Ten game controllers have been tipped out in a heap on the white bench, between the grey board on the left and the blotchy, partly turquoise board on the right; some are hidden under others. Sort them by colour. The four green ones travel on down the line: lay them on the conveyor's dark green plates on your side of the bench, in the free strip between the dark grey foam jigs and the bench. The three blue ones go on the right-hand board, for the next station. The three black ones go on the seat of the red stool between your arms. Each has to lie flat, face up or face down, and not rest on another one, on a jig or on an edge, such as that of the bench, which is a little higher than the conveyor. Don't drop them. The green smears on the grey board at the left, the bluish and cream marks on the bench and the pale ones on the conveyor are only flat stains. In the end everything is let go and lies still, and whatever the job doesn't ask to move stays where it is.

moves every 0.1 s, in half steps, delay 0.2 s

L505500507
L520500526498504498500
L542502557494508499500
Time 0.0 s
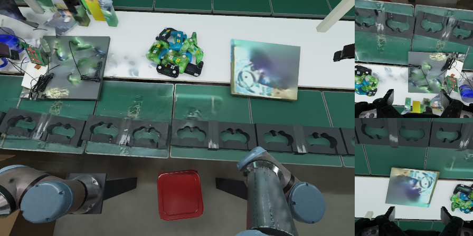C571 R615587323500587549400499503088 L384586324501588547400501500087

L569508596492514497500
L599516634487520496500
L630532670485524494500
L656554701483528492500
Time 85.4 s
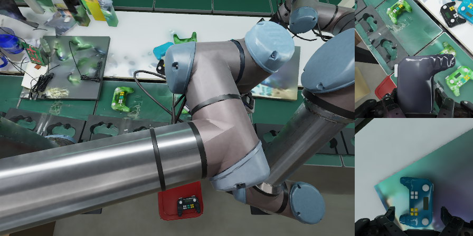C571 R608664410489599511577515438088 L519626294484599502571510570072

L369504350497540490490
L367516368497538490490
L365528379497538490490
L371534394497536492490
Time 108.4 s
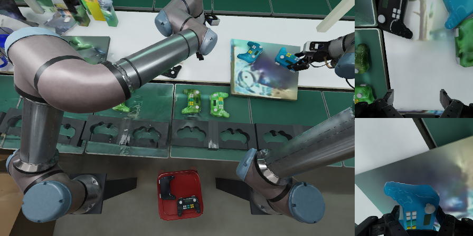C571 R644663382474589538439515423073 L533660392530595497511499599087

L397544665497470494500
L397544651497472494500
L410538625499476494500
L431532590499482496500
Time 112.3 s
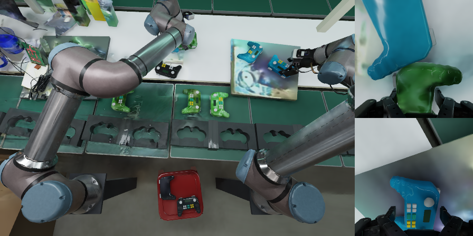C571 R643677385477590537438516423087 L515685432534594504487501599072

L500500500500500500460
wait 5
R503488496 L500488500
R505476493 L500476500
R507466491 L500466500
R511458489 L500454500
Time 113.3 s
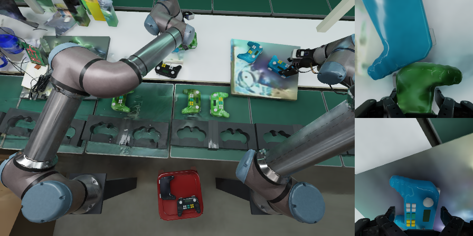C571 R643676385477590537438516423088 L515685432534594504487501599072

R511454489 L500446502
R511456490 L500446502
R509454493 L500448502
R507452495 L500446502
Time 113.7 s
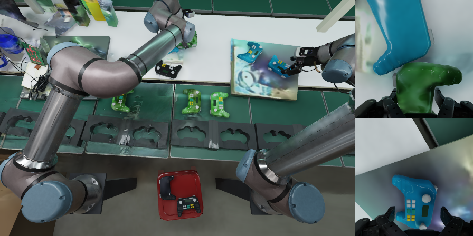C571 R644672383477590537438516423088 L515682432534594503487501599072

R505450495 L500444502
R506448497 L500444502
R506448497 L500442502
R506452497 L500446502
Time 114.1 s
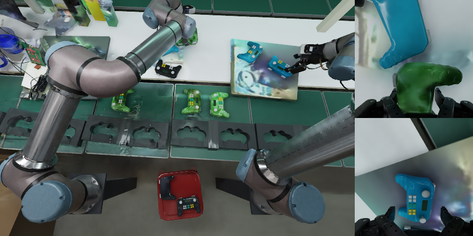C571 R644667382477590537438516423088 L515677432534594503487501599072

R504464499 L500458500
R504476499 L500470500
R502486500 L500478500
R502492500 L500484502
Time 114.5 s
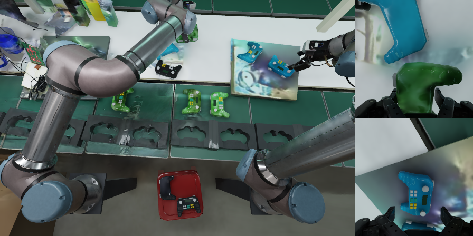C571 R645662382477590537438516423088 L515671432534594503487501599072

R502494502 L500488502
R502496502 L500490502
L500494500
hold
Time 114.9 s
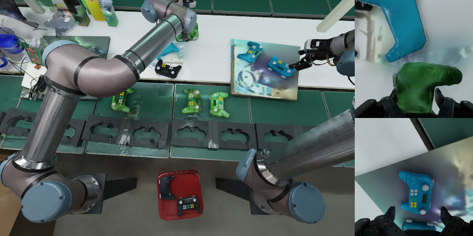C571 R645660382477590537438516423088 L515670432534594504487501599072

hold
hold
L500504500
L500504500
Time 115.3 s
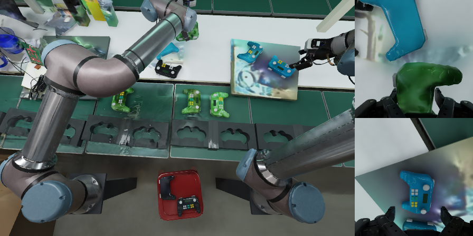C571 R645660382477590537438516423088 L515669432535594504487500599072

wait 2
L500502498
L499500492
L498498482500502500490
L494492469
L492484453502506498490
L488480437502506498490
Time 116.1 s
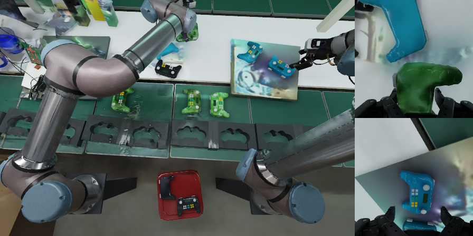C571 R645660382477590537438516423088 L515669431534594504487501599072

L481480420502508498490
L473478403500508498490
L465480386500510498490
L454482367500510500490
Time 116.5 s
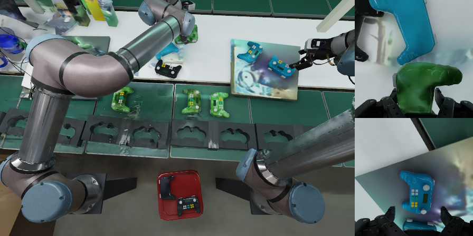C571 R645660382477590537438516423088 L513668424535594503489500599072

L444486350500510500490
L434490335502510498490
L422494321502512498490
L412500310502512498490
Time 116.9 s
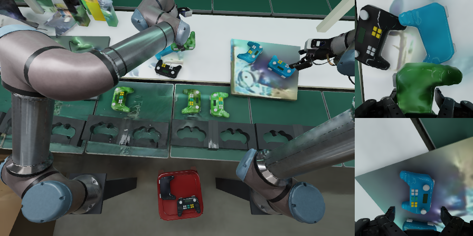C571 R645660382477590537438516423088 L509666412535594502493501600072

L403506301500512498490
L396512296500512498490
L390516293500510498490
L388522295500510498490
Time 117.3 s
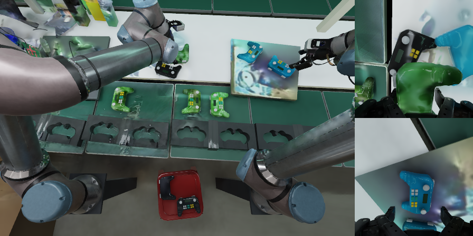C571 R645660382477590537438516423088 L498666387536593501498500600072

L387524301500510498490
L390528311500510498490
L394528324502508498490
L404528343502508500490
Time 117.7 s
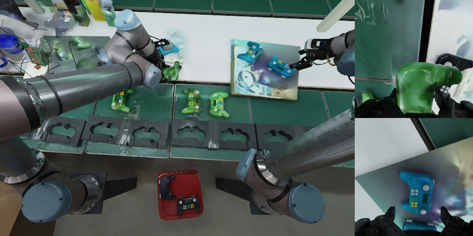C571 R645660382477590537438516423088 L485668363536593499502500600072

L416526366502506500490
L431522392
L449516422
L467510450
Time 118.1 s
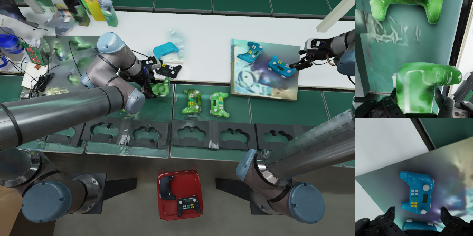C571 R645660382477590537438516423088 L473672344537593498505500600072

L482506470
L490502485
L495500493
L497500496
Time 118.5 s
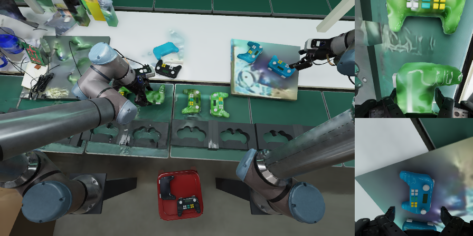C571 R645660382477590537438516423088 L468673337537593498506500600072

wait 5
R497500506
R487500522498494498500
R468498549496488497500
R444498580493478495500
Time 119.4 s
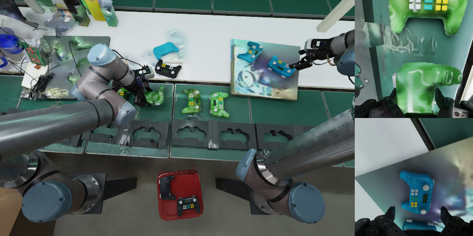C571 R645660382477590537438516423088 L468673336537593498506500600072

R414498610491470491500
R379500639489462489500
R340502663486454488500
R297506676486446484500
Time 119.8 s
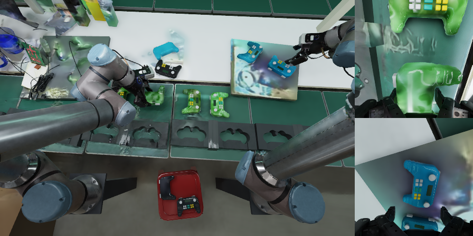C571 R640660388476591534443515419088 L468673336537593498506500600072

R333506639488458487500
R299510640488454485500
R264514636490450483500
R304512605492458485500
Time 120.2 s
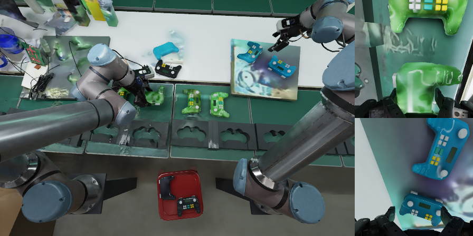C571 R619660409476594523462513408088 L468673336537593498506500600072

R260516605492452483500
R218520594491446481500
R267518571492458485500
R226522561492452483500
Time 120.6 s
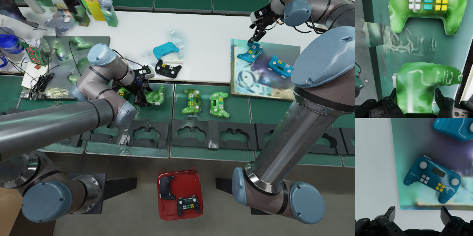C571 R593662424478596515481511402088 L468673336537593498506500600072

R295518537494464487500
R253524527494458485500
R215528510495452480500
R264524503496460484500
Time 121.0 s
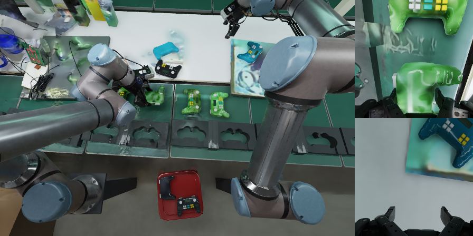C571 R563664432483598508500508400088 L468673336537593498506500600072

R236528485498456482500
R225532466498454482500
R284526466498464486500
R274528451498462486500
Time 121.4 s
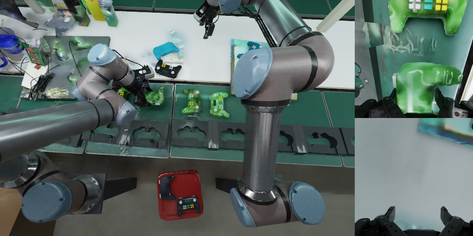C571 R532667433489599504519506402088 L468673336537593498506500600072

R282528440500464486500
R289528433500466486500
R314526434500468488500
R358520446501476490500
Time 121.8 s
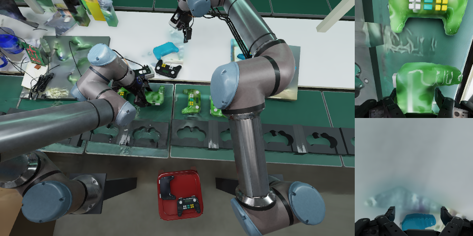C571 R508669429494600502533504406088 L468673336537593498506500600072

R408514462499484494500
R446510477499490496500
R472506488
R487504494
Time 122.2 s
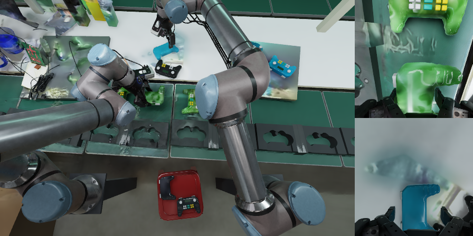C571 R486672421498600501544502410088 L468673336537593498506500600072

R494502497
R498502500
hold
hold
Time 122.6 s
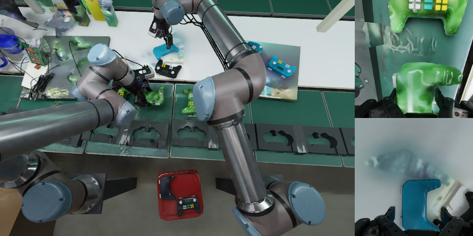C571 R483672420499600501546501411088 L468673336537593498506500600072

hold
hold
hold
hold
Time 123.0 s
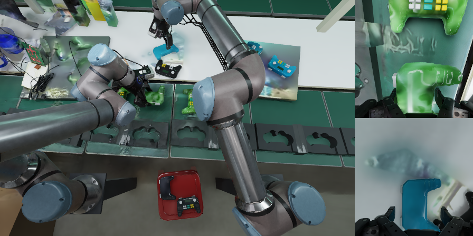C571 R483673420499600501546501411088 L468673336537593498506500600072

R498510500 L504510499500502498490
R496522501 L508522499
R494532501 L510534499497502496490
R492542501498500498500 L512542498
R490546501 L514546498
R488548502 L514548498499500496490
R490536501 L512538498
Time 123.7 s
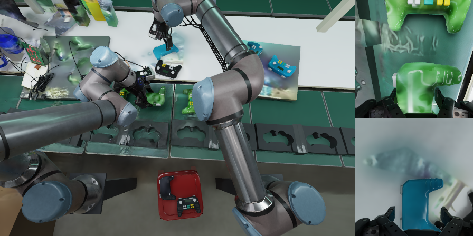C571 R483676420499600501546501411088 L469677336538593497507500600072

R492536501 L510538497
R496538501 L506538497
R496542501 L504542497
R498542498 L504540497
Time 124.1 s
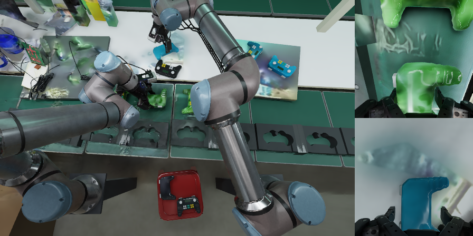C571 R482681420500600500546500411088 L470682336539592498507500600072

R498534498 L502530498
R500522498 L502520498
R500514498 L502510498
R500508498 L502506498
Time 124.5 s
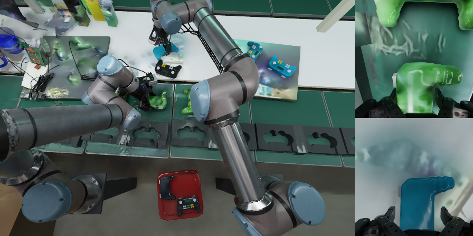C571 R481685420500600500546500411088 L471686336539592498507500600072

R500504498500500500460 L502504498498500500516
R500502498500500500460 L502502498498500500516
R498500500500500500460 L500500500498500500516
L500500500500500500516
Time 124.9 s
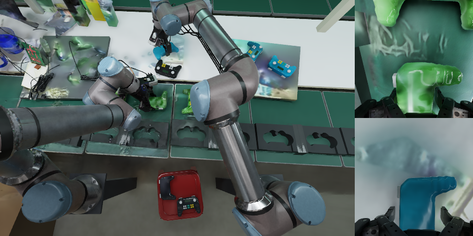C571 R482687420500600500546500411088 L471687336539592497507500600072

R498496500500500500460 L500498502500500498516
R498496500500500500460
R500500500500500500460
R500502500500500500460
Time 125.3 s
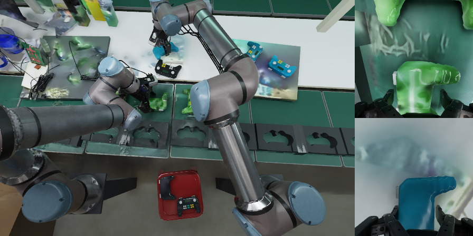C571 R481686420500600500546500411072 L471687336539592497507501600087

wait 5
R502494500 L498490498
R500484500 L494478499
R500476500 L490466499
R500468500 L488456502
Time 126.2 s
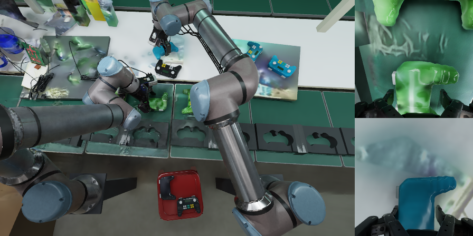C571 R481687420500600500546500411072 L471687336540592497507501600087

R500462502 L488452502
R500462500 L488454502
R502462500 L492452501
R502460498 L494452501
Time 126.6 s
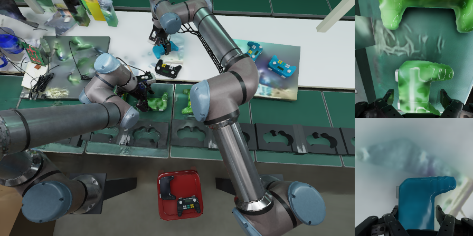C571 R481684420500600500546500411072 L469683336540592497507501600087

R504458497502500502490 L494450501
R503456496504500501490 L496448501
R503456496 L496448501
R503462496504500503490 L496452501
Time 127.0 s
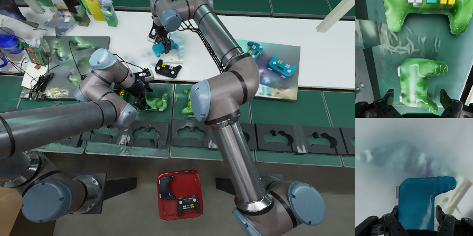C571 R482681420500600500546500411072 L468677336540592497507501600087

R504470497 L498464500
R504478497 L498474500
R502484500 L500484502
R502488502 L500490502
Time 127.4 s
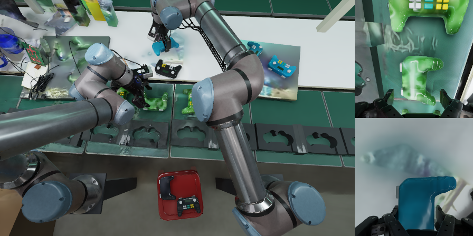C571 R482677419499600501546502411072 L468672336540592497507501600087

R502488502 L500494502
R502490502 L500494500
R502490502 L502496500
R500494502
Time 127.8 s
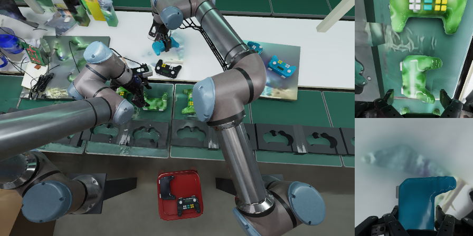C571 R482676419499600502546502411072 L468671336540592497507501600087

hold
hold
hold
hold
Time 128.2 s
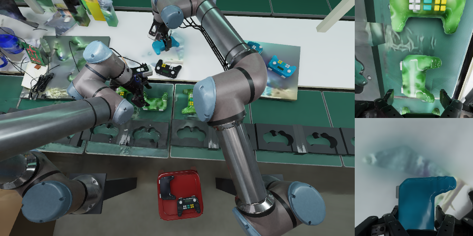C571 R482675419498600502546503411072 L468670336540592497507500600087

hold
hold
R500504498
R500506498
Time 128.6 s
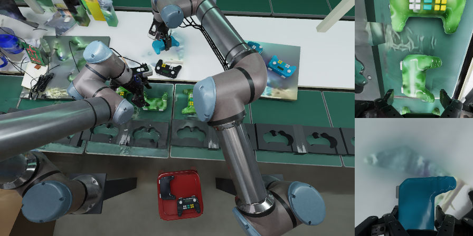C571 R482675419498600502546503411072 L468670336540592497507501600087

R500504498
hold
hold
hold
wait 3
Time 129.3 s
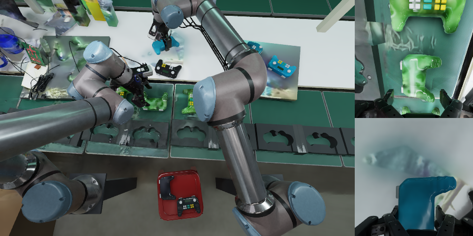C571 R482675419498600502546503411072 L468670336540592497507500600087

hold
R506496503
R529492508500504500490
R561486516500508500490
R604476524500514500490
R647466529500520500490
R687462526500524500490
R724458519500530500490
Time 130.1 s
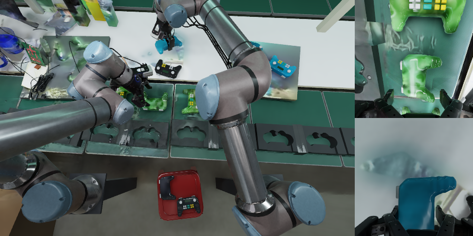C571 R488675420499600502544502410072 L468671336540592497507500600087

R755456504498534500490
R703464497500526500490
R719466481498528500490
R733468459498532500490
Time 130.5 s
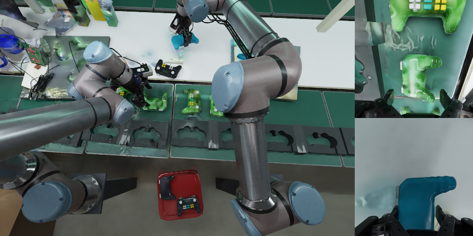C571 R513671423499600501533502406072 L468671336540592497507501600087

R758470435498536502490
R708476442500528502490
R715478421500530502490
R715482401500532502490
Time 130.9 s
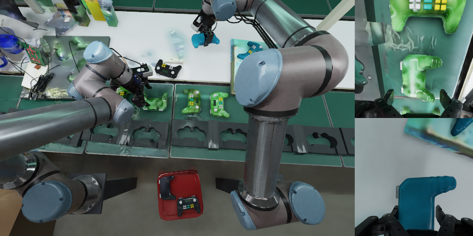C571 R540667419499600501521501402072 L468671336540592497507501600087

R724486377500534500490
R676490398500528500490
R670494383498528500490
R659500374498528500490
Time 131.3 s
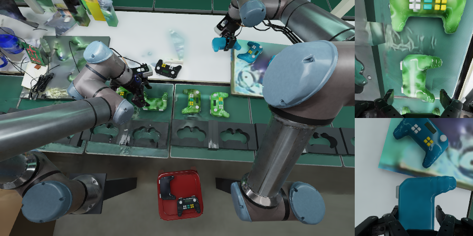C571 R566665408499600501508501400072 L468671336540592497507501600087

R653504363498528500490
R643506358500528502490
R621508367500526502490
R596508384500522502490
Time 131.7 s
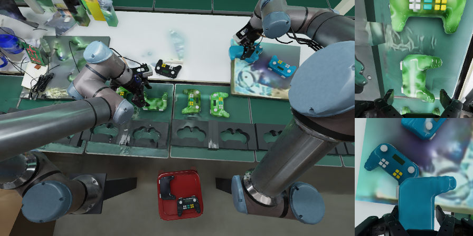C571 R586665394499600500496500400072 L468671336540592497507501600087

R567506414500516500490
R543504444500510500490
R524502469
R514500484
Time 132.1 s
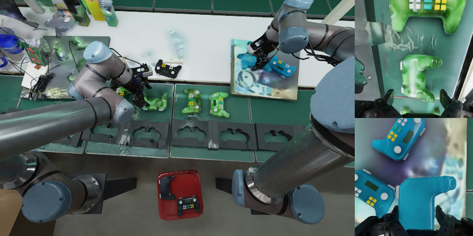C571 R598666380498600500487500401072 L468671336540592497507501600087

R507498493
R503498496
R502496498
hold
